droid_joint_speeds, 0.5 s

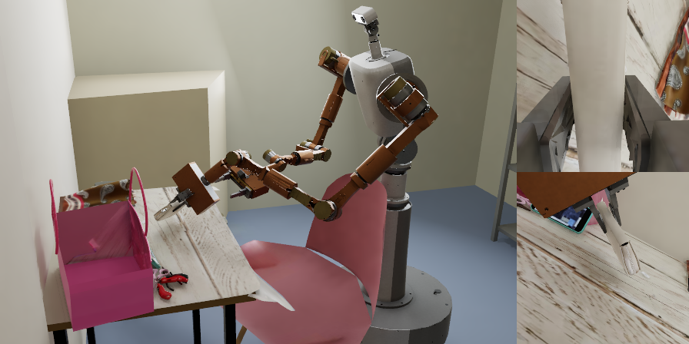R joints 139 -106 -108 -69 -19 13 0, 692 118 111, 82 58 -5, 55 -75 37, 84. L joints 28 87 -70 -73 -8 63 -96, 874 223 94, 71 -25 -66, 51 -46 72, 17. Base. Camera 788 1921 829, -11 -93 -34, -99 12 0

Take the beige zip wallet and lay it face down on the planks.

[0.02, 0.02, -0.05, -0.01, -0.09, 0.03, 0.16, 0.00, 0.00, -0.02, -0.11, 0.18, -0.15, -0.31, 0.05, 0.96, 0.000, 0.000, 0.000]
